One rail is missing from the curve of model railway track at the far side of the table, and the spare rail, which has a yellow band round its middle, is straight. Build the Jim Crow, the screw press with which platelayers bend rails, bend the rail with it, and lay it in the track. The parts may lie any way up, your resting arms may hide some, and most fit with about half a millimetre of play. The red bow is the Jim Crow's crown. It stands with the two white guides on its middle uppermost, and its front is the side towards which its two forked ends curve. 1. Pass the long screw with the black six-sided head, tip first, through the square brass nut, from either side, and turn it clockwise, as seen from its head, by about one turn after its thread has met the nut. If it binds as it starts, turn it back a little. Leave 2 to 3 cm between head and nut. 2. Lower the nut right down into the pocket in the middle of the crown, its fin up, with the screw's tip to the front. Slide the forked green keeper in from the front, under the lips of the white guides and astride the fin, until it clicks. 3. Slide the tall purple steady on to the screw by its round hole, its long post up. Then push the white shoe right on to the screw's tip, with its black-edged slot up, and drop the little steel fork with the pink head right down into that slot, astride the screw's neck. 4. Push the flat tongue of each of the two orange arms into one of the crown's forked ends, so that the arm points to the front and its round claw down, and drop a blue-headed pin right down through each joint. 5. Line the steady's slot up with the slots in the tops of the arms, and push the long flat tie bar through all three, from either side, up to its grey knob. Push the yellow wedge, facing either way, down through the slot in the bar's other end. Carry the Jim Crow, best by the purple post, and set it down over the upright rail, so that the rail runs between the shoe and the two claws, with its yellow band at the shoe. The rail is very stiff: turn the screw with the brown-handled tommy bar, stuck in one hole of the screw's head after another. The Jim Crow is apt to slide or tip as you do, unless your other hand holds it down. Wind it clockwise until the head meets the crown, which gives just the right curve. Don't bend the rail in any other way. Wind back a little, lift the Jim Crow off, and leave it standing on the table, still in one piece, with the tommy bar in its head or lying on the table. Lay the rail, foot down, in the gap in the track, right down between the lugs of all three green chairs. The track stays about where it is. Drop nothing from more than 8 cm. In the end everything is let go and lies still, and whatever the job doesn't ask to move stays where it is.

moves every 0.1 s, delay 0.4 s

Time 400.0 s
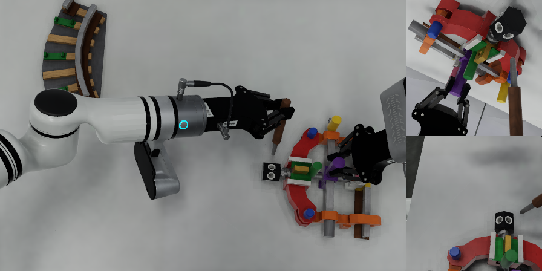C569 R550675304449586499499500600019e607580260 L532658322590537522465533588013e428601268

R499499504 L500502498
R499499504
R499499504
R499499504
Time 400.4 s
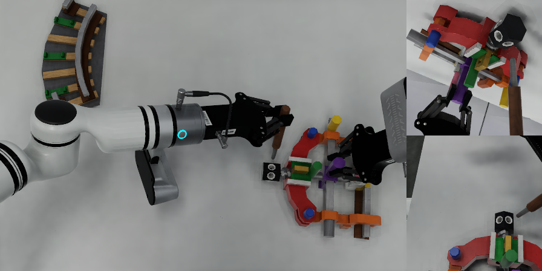C569 R550675304448586499499500600019e607580260 L532661319592534521468531590013e429604266

R499499504
R499499504
R499499504
R499499504
R499499504
R499499504
R499499504
R499499504
R499499504
R499499504 L500502497501499500490
R499499504 L500503494
R499499504 L500504494
R499499504 L499504497
R499499504 L499505498
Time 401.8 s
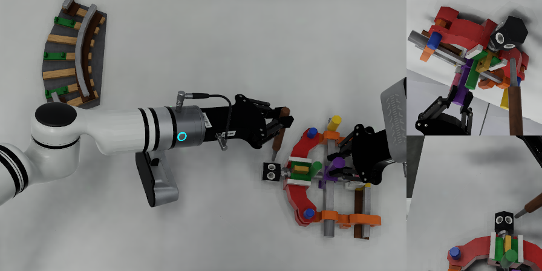C569 R550675304448586499499500600019e607580260 L532661319592534522467530590013e429605265

R499499504 L499507498
R499499504 L500504499
R499499504 L501504498
R499499504 L501505498
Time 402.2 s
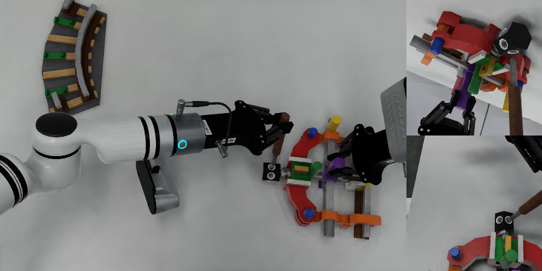C569 R550675304448586499499500600019e607580260 L532662317591534523467530590013e429606263

R499499504 L500504498
R499499504
R499499504
R499499504
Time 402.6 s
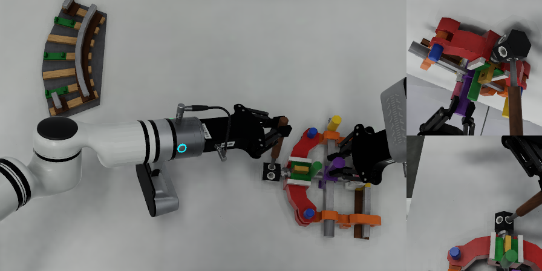C569 R550675304448586499499500600019e607580260 L532665317591534523467530590013e430607263

R499499504
R499499504
R499499504
R499499504
R499499504
R499499504
R499499504
R499499504
R499499504
R499499504
R499499504 L500507498500499500490
R499499504 L500513496
R499499504 L500514492502501499490
R499499504 L500511491505503498490
R499499504 L500506488510507497490
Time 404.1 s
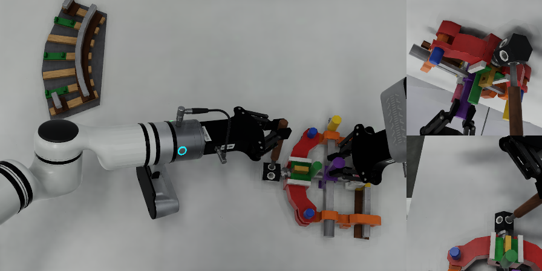C569 R550675304448586499499500600019e607580260 L532666316591534523467530590013e431607262

R499499504 L501501487514509496490
R499499504 L501499486514510496490
R499499504 L502499485514510497490
R499499504 L503498483515509500490
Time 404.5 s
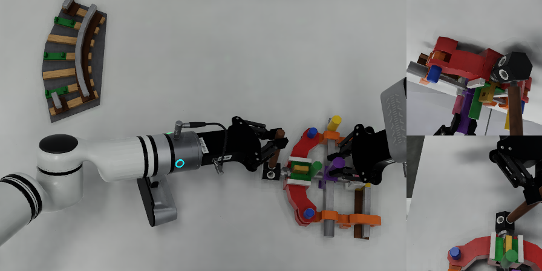C569 R550675304448586499499500600019e607580260 L531670313593530522470524593013e436610260

R499499504 L502499490509505500490
R499499504 L501500496
R499499504 L501500498
R499499504 L501500498
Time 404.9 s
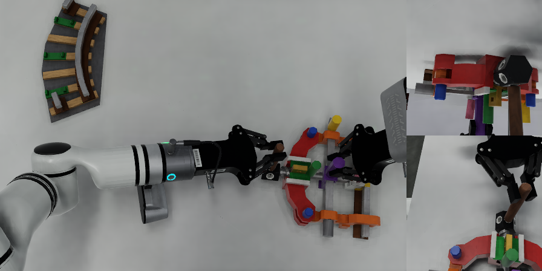C569 R550675304448586499499500600019e607580260 L531669308596523516483502599013e447608263

R499499504 L501500498
R499499504
R499499504
R499499504
R499499504
R499499504
R499499504
R499499504
R499499504
R499499504
R499499504 L500500500500500500517
R499499504 L500500500500500500517
R499499504 L500500500500500500513
R499499504 L499501502
R499499504 L499500502
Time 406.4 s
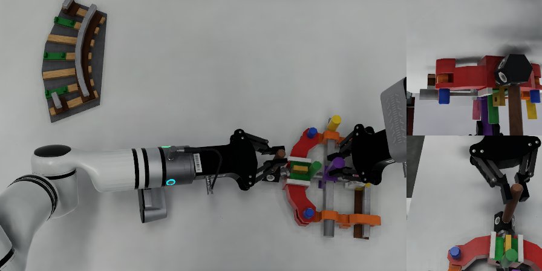C569 R550675304448586499499500600019e607580260 L531669306596522514486497599013e447609263

R499499504 L499500502
R499499504
R499499504 L502483502501500494500
R499499504 L505466502501500488500
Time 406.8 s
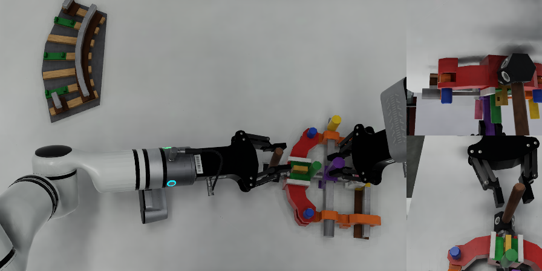C569 R550675304448586499499500600019e607580260 L531669306597522514486498599027e447609263

R499499504 L504457502502500485500
R499499504 L502458501502500486500
R499499504 L500458501502500486500
R499499504 L498458501502499486500
R499499504 L495459501502499486500
R499499504 L492459500501499486500
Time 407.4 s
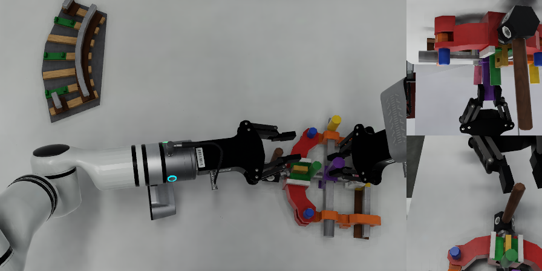C569 R550675304448586499499500600019e607580260 L533658306599509514486497599027e447609263

R499499504 L494476501501500491500e504500501
R499499504 L497494501e508498503
R499499504 L502501498
R499499504 L502498498
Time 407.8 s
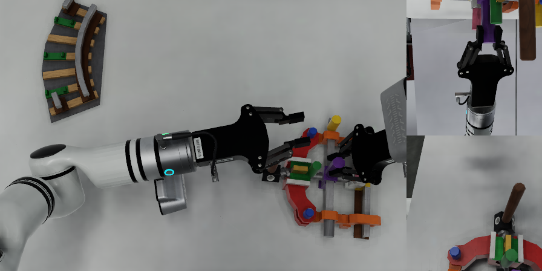C569 R550675304448586499499500600019e607580260 L533640306598488514485497599027e444610262

R499499504 L501499499e496502497
R499499504 Le495503496
R499499504 Le495503496
R499499504 Le494503496
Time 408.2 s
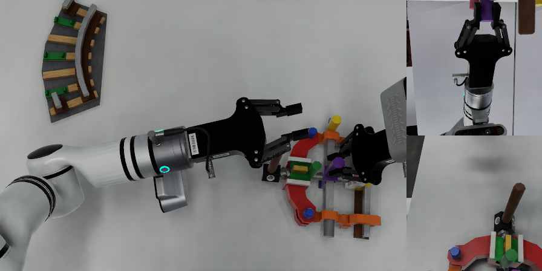C569 R550675304448586499499500600019e607580260 L531634307597481514485498599027e446609262

R499499504 Le494503496
R499499504 Le494503496
R499499504 Le494503496
R499499504 Le494503496
R499499504 Le494503496
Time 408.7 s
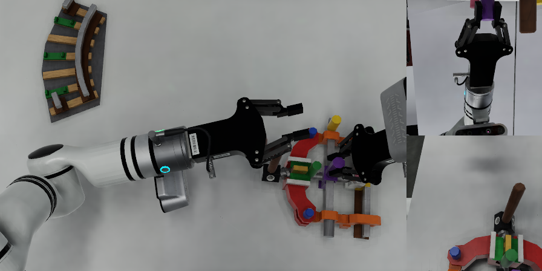C569 R550675304448586499499500600019e607580260 L532634306597480514485497599027e447609263

R499499504 L500501501
R499499504 L500502501
R499499504
R499499504
R499499504
R499499504
